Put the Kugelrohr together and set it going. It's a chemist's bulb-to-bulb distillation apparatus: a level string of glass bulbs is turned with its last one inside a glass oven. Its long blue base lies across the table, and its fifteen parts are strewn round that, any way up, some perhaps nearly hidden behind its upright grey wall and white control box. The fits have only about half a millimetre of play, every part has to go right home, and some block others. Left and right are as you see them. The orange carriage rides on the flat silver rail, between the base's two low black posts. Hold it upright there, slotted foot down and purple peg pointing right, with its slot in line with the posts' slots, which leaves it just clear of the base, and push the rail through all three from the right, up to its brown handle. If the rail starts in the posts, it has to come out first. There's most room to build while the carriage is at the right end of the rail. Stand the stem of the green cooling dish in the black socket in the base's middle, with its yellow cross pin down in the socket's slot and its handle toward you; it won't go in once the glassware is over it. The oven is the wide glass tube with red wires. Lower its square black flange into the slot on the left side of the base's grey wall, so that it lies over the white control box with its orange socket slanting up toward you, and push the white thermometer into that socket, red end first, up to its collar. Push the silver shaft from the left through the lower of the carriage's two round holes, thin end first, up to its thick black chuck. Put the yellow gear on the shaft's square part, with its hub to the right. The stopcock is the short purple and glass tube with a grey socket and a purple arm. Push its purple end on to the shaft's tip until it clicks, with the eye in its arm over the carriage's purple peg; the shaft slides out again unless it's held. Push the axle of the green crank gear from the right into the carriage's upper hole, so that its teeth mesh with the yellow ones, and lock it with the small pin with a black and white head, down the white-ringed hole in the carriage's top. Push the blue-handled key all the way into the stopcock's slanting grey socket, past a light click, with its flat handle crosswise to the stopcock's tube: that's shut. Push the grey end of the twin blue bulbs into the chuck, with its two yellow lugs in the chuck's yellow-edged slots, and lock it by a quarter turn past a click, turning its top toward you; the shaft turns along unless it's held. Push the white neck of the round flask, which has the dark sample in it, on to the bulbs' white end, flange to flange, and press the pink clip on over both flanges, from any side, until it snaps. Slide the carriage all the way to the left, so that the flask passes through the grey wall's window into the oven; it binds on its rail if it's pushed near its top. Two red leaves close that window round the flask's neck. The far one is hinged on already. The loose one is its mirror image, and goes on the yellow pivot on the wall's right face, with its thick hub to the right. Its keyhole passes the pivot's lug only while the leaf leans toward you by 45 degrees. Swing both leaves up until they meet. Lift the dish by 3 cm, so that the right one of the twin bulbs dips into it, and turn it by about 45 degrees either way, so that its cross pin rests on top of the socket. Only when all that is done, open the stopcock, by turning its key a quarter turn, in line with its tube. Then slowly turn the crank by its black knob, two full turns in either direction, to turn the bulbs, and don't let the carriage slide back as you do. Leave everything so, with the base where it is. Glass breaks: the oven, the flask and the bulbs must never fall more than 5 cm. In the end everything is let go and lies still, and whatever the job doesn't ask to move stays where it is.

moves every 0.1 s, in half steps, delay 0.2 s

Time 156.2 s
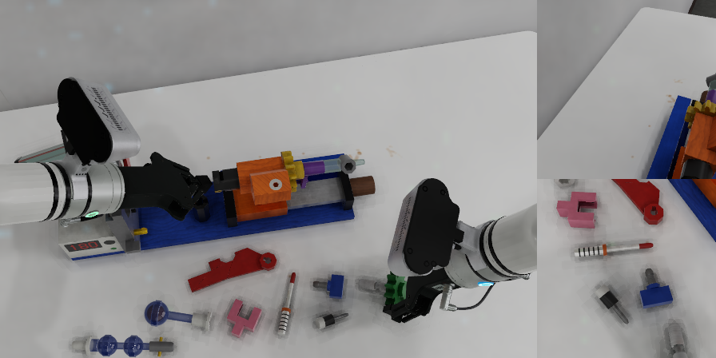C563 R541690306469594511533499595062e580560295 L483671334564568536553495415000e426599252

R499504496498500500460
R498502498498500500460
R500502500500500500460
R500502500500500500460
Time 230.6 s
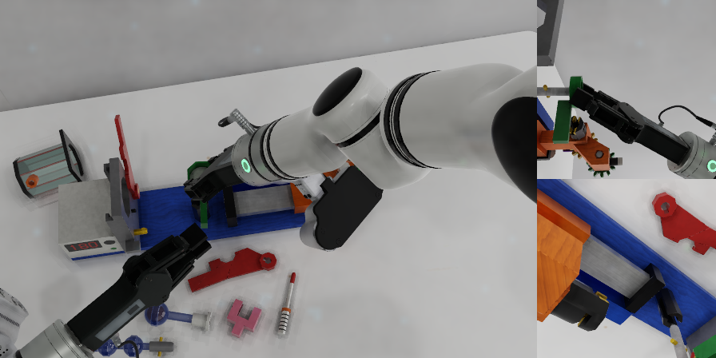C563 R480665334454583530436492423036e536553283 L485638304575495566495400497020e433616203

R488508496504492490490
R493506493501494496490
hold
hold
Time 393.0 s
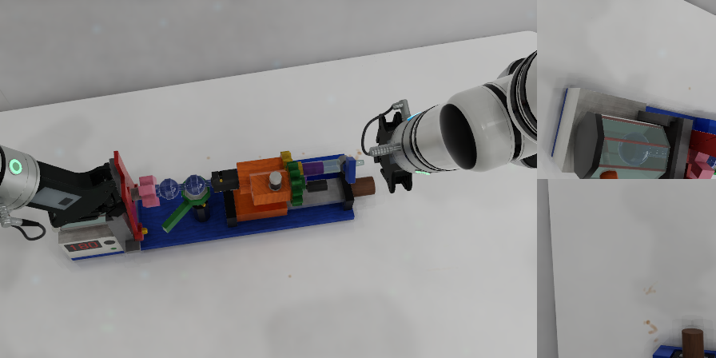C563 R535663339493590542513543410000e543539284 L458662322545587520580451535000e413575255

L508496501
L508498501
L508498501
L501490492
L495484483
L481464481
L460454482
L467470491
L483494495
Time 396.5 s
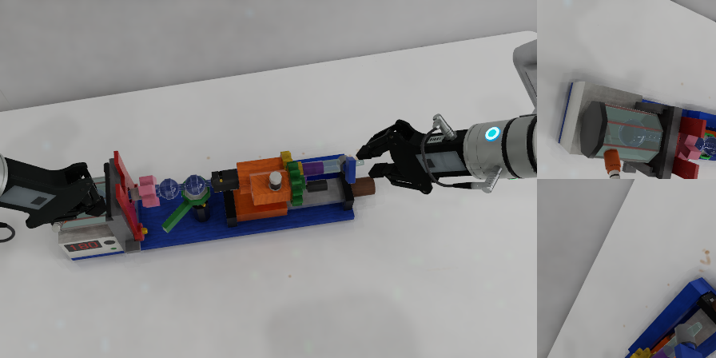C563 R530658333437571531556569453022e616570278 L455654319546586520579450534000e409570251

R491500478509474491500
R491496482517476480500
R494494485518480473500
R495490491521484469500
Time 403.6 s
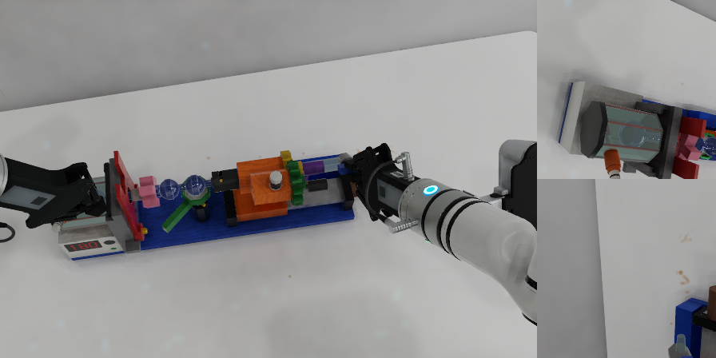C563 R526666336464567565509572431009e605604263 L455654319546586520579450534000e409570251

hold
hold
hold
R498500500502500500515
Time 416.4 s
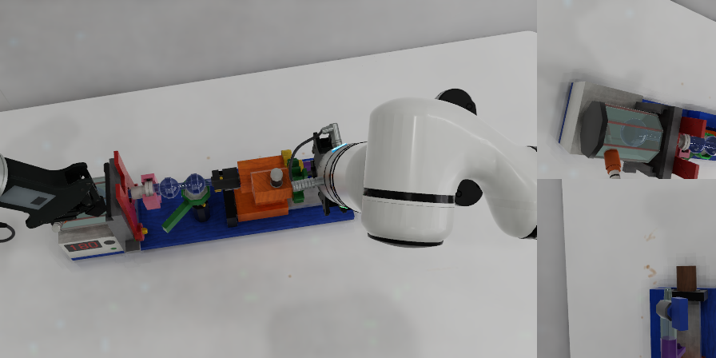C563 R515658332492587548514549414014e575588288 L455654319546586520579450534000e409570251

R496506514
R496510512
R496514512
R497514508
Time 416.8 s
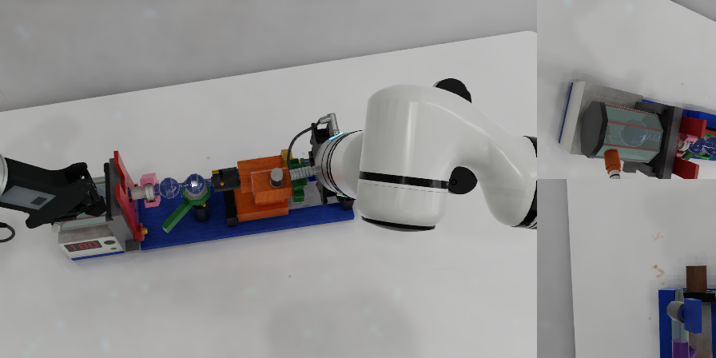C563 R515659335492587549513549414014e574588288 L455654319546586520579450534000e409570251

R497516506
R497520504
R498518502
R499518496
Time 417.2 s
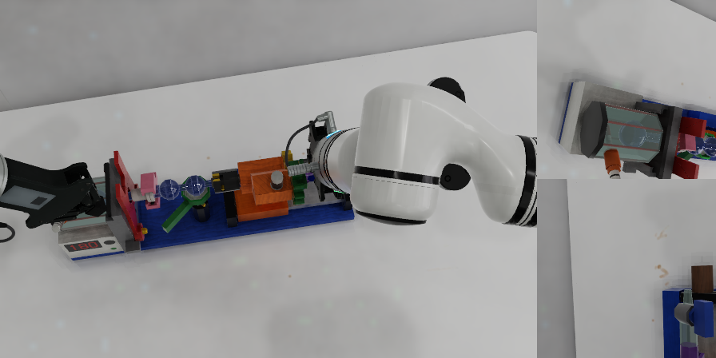C563 R515662337492587549513550414014e574589287 L455654319546586520579450534000e409570251

R499520494
R499518494
R500518490
R500520486
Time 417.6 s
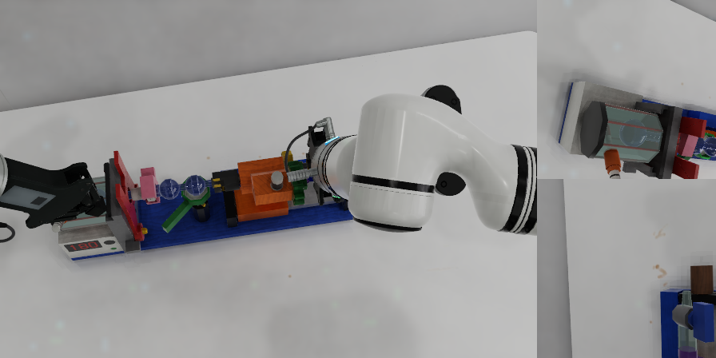C563 R515665337492587549513550414014e573590287 L455654319546586520579450534000e409570251

R500516486
R499512484
R499512482
R501512480
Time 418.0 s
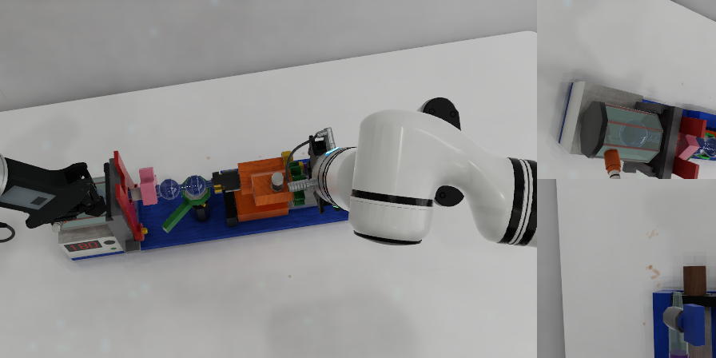C563 R515667336492587549513550414014e574592286 L455654319546586520579450534000e409570251

R501508480
R501506480
R501506480
R499502480
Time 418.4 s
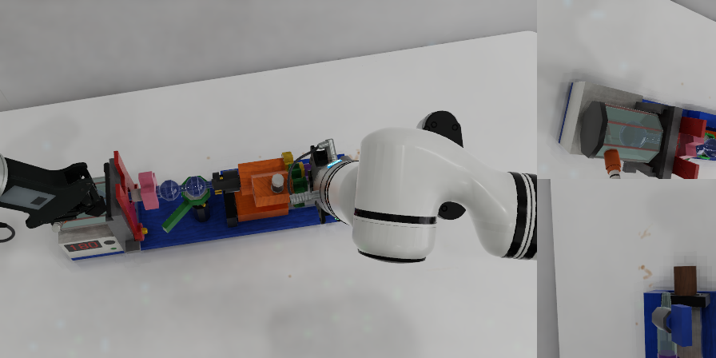C563 R515668333492587549513550414014e575593285 L455654319546586520579450534000e409570251

R499498480
R501498482
R500498486
R499500492
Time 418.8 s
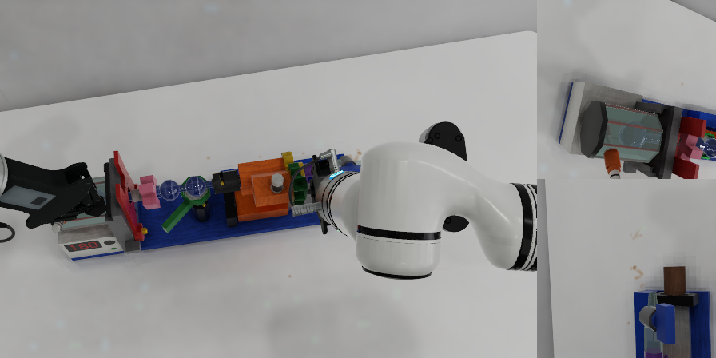C563 R516668330492587549513550414014e575594284 L455654319546586520579450534000e409570251

R497502495
R498502498
hold
R499502496
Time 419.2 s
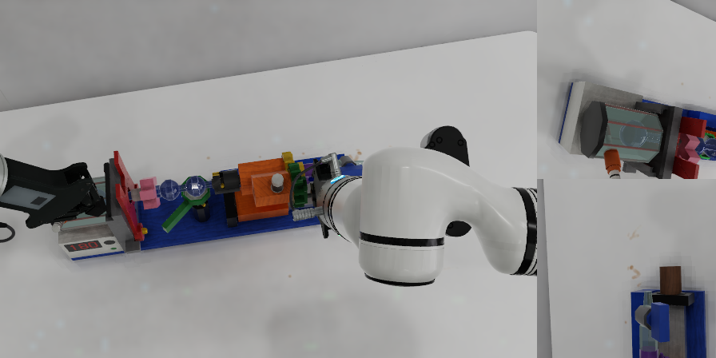C563 R516668329492587549513550414014e575594284 L455654319546586520579450534000e409570251

R498502498
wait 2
R494500497
R492500497
R490500496
R488500496
R490498496
R490498496
R490498496
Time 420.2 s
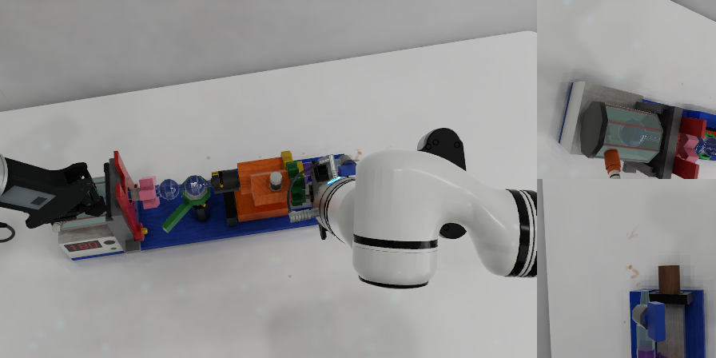C563 R515668329493587549513550414014e574594284 L455654319546586520579450534000e409570251

R492500497
R492500497
R490500496
R492500497
R492498497
R492498497
R492498497
R496500497500500502514
R500500498500500500512
R505486493500502498508
R512470486
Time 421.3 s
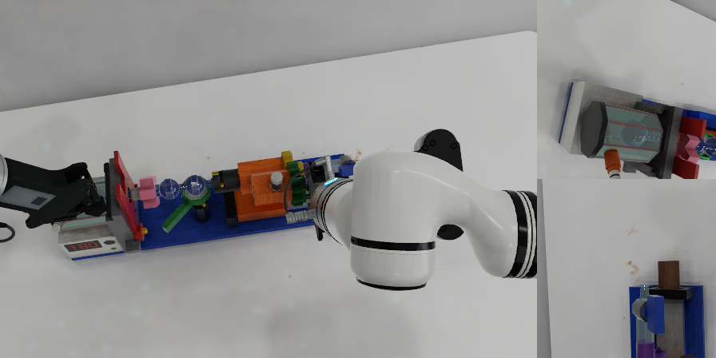C563 R514668328491587549513550414021e574594284 L455654319546586520579450534000e409570251

R511454480
R514444476
R512464488
R514490502
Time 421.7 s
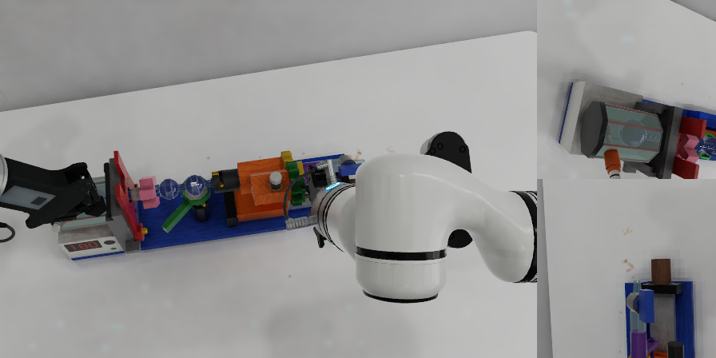C563 R514661323491587548513549414025e574593285 L455654319546586520579450534000e409570251

R513500506
R513500506
R513500508
R513500508
R509500505
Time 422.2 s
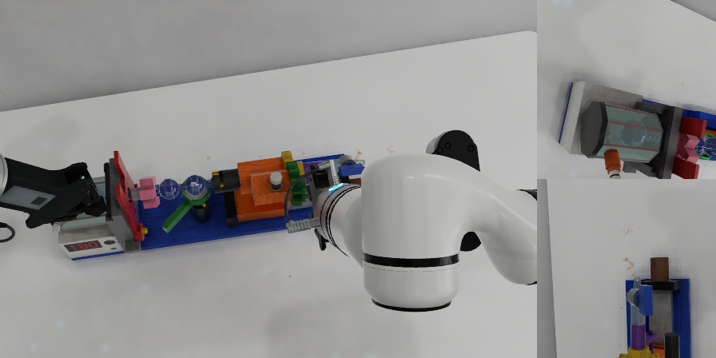C563 R514658322491587548513549414025e573592286 L455654319546586520579450534000e409570251

R508500503
R504500503
hold
hold
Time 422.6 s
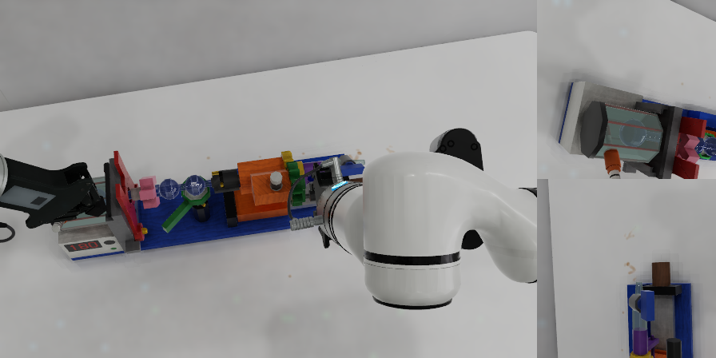C563 R515658322492587549513549414025e574592286 L455654319546586520579450534000e409570251

hold
hold
hold
hold
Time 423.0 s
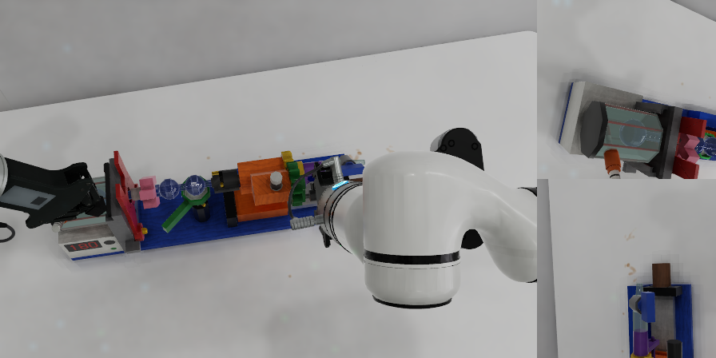C563 R515658323493587549513549414025e574592286 L455654319546586520579450534000e409570251

hold
hold
hold
hold
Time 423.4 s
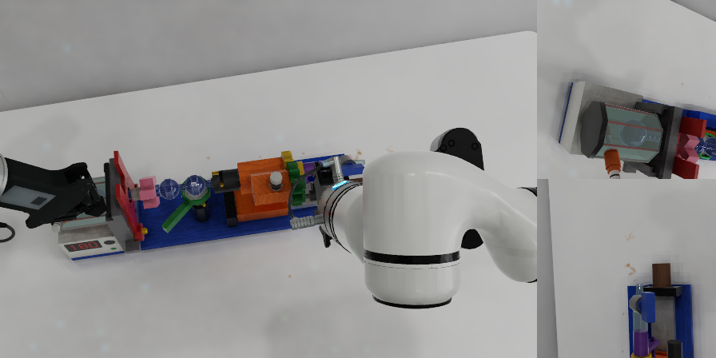C563 R515658323493587549513549414025e574592286 L455654319546586520579450534000e409570251

hold
hold
hold
hold
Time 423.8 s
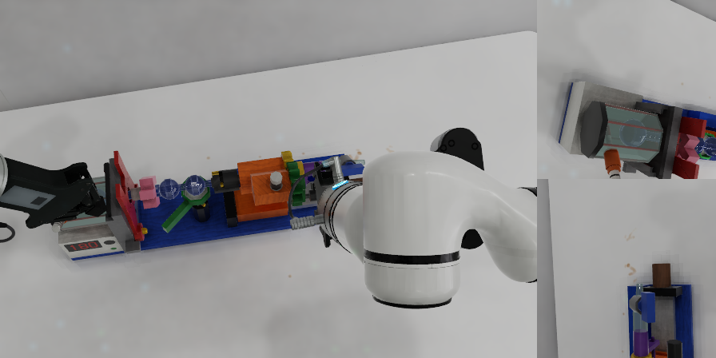C563 R515658323493587549513549414025e574592286 L455654319546586520579450534000e409570251

done
